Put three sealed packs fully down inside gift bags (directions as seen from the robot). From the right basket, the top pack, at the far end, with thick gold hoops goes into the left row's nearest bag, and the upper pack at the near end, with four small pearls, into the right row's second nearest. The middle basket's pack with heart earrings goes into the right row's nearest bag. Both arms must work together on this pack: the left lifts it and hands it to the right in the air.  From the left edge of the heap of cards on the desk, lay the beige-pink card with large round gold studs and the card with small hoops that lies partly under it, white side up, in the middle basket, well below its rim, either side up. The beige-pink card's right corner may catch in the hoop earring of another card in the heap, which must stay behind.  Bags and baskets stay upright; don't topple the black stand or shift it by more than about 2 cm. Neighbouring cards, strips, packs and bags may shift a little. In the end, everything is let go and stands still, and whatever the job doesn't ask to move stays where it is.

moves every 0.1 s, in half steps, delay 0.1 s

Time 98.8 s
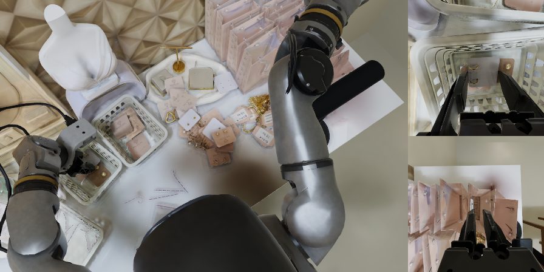C570 R568643358543587524552498415012e532597308 L430681301518597516576497435044e441620256

L498498499500500500514
L500498500502500501511
L499498502502500501507
hold
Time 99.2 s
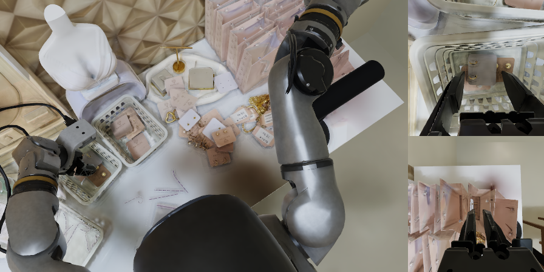C570 R568643358543587524552498415012e532597308 L430681300518597516576497435055e441620255

hold
hold
L497480496
L495464493
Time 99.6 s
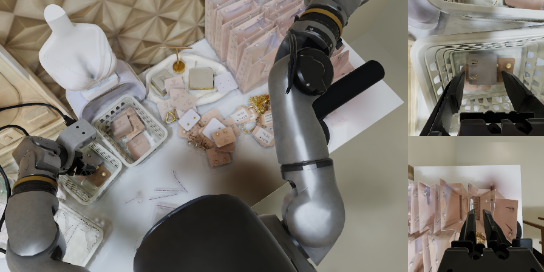C570 R568643358543587524552498415012e532597308 L430681301517597517576498435055e440619255

L491432475
L491414461
L490400447
L498402444496504495500
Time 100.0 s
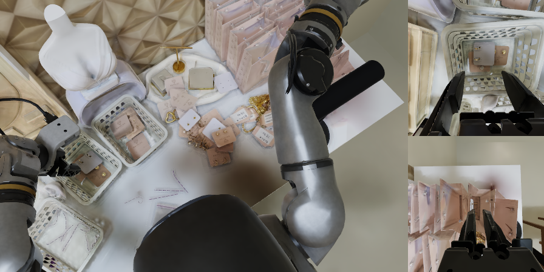C570 R568643358543587524552498415012e532597308 L425667297515597519577501436055e437611249

L504442462496504495500
L508480481495502497500
L508504493
L502504496
